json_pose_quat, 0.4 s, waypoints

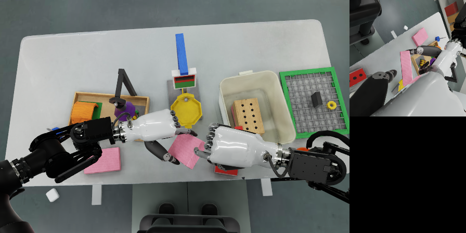R 270 -46 201, 6 63 -77, 45 67 59, 39, tips 31 95 226, 41 153 226, 11 109 168, -6 123 161, -22 138 155. L 301 10 118, -35 -70 -62, 81 -56 17, 73, tips -55 73 231, -64 169 224, -16 105 170, 1 120 164, 17 134 159. Camera 160 -10 869, 29 5 -96, 1 -100 -5
{"right": {"position": [0.270, -0.046, 0.201], "rotation": [0.050, -0.228, -0.913, -0.334], "gripper": 0.039, "thumb": [0.031, 0.095, 0.226], "index": [0.041, 0.153, 0.226], "middle": [0.011, 0.109, 0.168], "ring": [-0.006, 0.123, 0.161], "little": [-0.022, 0.138, 0.155]}, "left": {"position": [0.301, 0.010, 0.118], "rotation": [0.267, 0.812, 0.388, -0.345], "gripper": 0.073, "thumb": [-0.055, 0.073, 0.231], "index": [-0.064, 0.169, 0.224], "middle": [-0.016, 0.105, 0.170], "ring": [0.001, 0.120, 0.164], "little": [0.017, 0.134, 0.159]}}

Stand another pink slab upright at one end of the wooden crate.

{"right": {"position": [0.272, -0.024, 0.172], "rotation": [0.050, -0.229, -0.913, -0.333], "gripper": 0.040}, "left": {"gripper": 0.057, "thumb": [-0.056, 0.073, 0.231], "index": [-0.064, 0.169, 0.223]}}
